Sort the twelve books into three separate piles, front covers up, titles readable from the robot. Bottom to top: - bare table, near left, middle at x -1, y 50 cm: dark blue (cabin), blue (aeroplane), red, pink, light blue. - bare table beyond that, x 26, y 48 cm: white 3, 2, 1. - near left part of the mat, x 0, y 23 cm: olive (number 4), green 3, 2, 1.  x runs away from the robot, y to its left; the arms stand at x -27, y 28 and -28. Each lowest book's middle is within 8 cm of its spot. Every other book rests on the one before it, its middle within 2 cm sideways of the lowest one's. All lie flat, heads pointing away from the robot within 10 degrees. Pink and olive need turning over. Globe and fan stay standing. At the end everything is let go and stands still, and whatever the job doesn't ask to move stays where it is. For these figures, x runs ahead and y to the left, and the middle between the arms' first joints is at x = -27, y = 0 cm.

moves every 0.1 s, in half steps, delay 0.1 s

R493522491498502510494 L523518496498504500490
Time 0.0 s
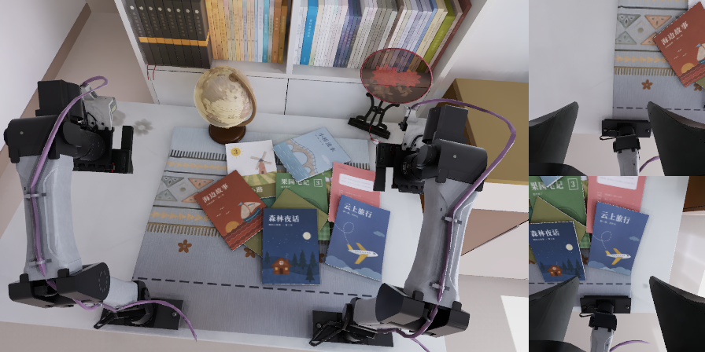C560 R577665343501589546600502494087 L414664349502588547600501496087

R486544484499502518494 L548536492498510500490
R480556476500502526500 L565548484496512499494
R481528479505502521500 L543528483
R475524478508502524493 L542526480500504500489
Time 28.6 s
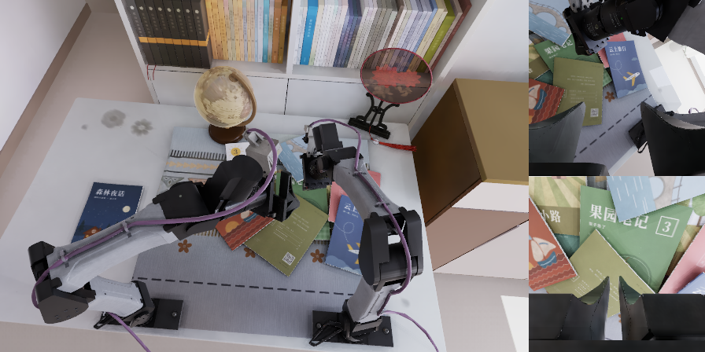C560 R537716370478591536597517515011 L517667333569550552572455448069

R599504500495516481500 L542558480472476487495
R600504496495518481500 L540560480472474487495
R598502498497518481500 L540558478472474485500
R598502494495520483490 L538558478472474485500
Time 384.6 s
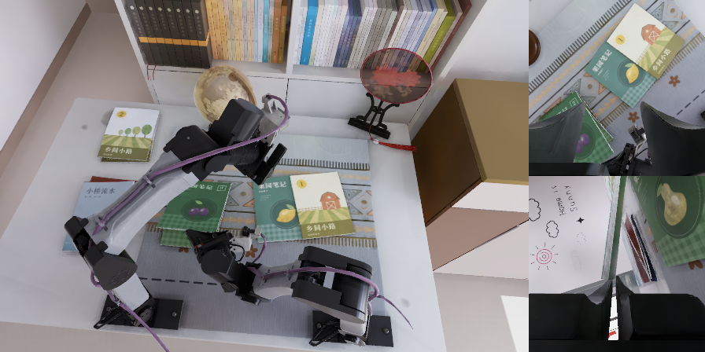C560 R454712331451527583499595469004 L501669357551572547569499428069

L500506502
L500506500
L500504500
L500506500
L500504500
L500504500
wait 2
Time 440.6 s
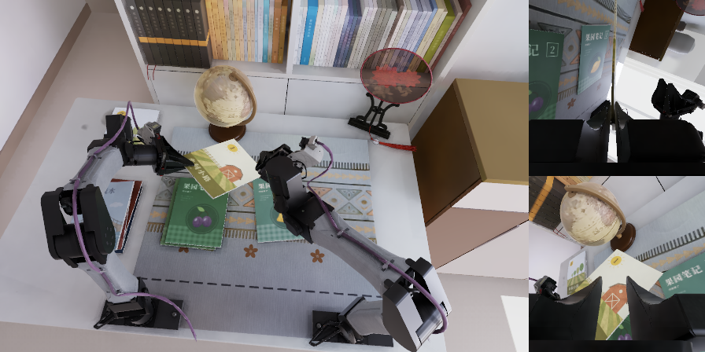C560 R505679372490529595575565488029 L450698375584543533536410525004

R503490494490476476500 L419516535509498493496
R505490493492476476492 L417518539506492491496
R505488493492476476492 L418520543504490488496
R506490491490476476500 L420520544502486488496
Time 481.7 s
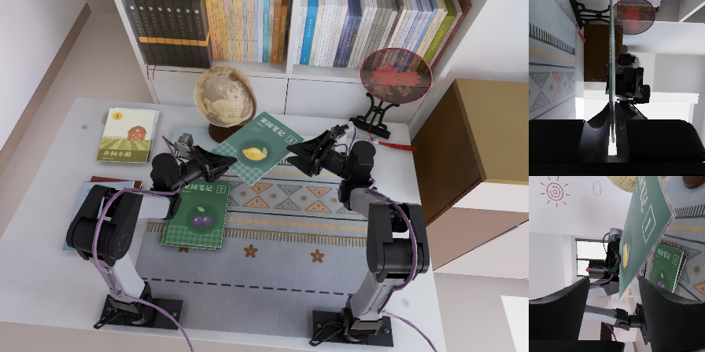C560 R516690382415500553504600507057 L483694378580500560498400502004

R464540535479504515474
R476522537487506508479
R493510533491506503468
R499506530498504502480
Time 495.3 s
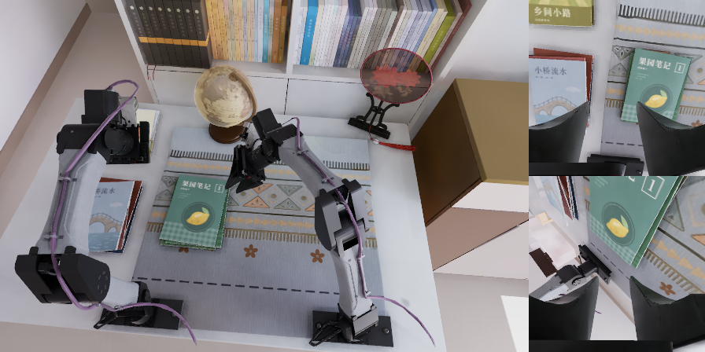C560 R478708362428569491569572508038 L419682368499583555600499503059

R501510496
R501508496
R500506498
R500506498
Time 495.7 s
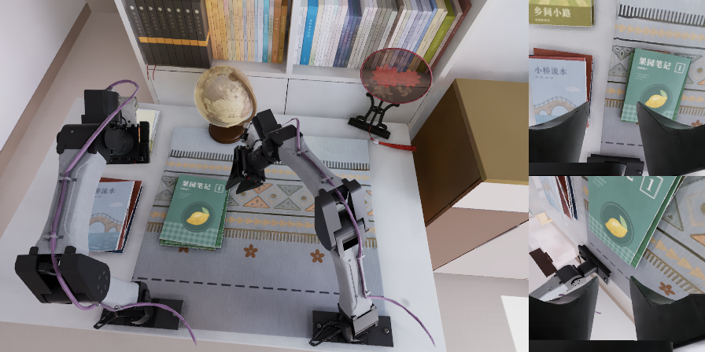C560 R479709362429569490569572507038 L419682368499583555600499503059

hold
hold
hold
hold
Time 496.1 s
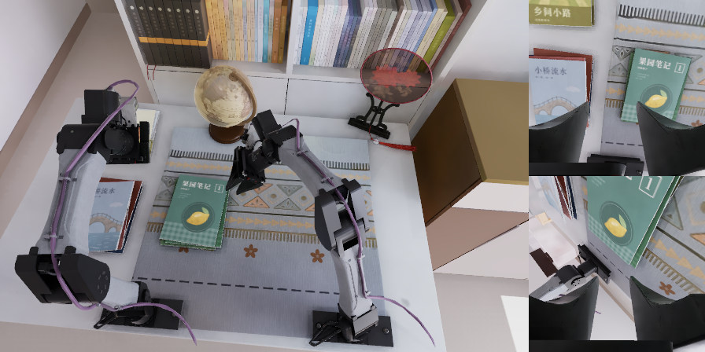C560 R479709362429569490569572506038 L419682368499583555600499503059

hold
hold
hold
hold
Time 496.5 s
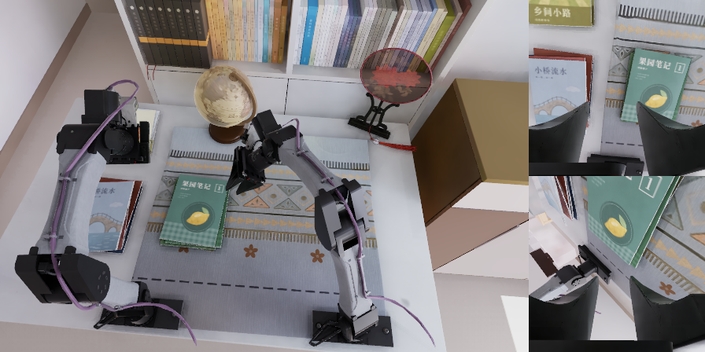C560 R479709362429569490569572506038 L419682368499583555600499503059

hold
hold
hold
hold
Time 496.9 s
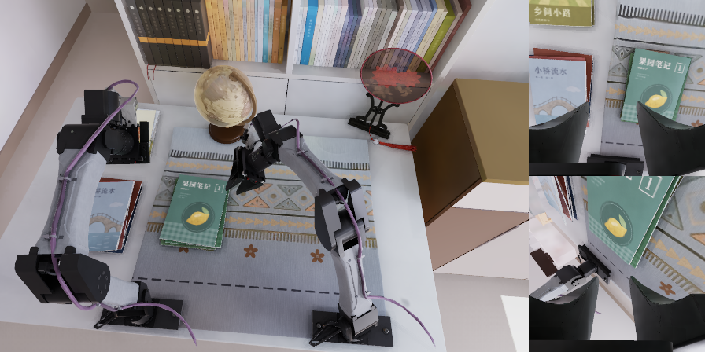C560 R479709362429569490569572506038 L419682368499584555600499503059

hold
hold
hold
hold
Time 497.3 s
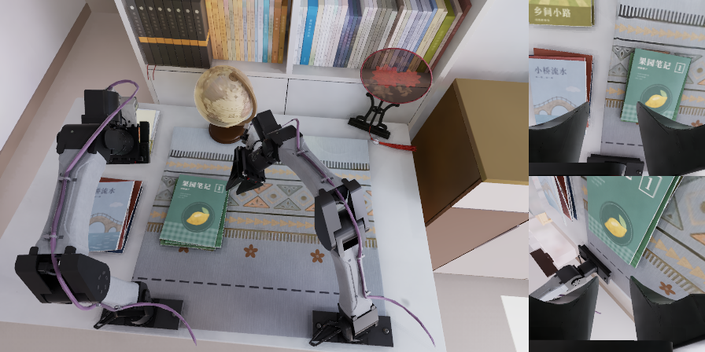C560 R479709362429569490569572506038 L419682368499584555600499503059

done
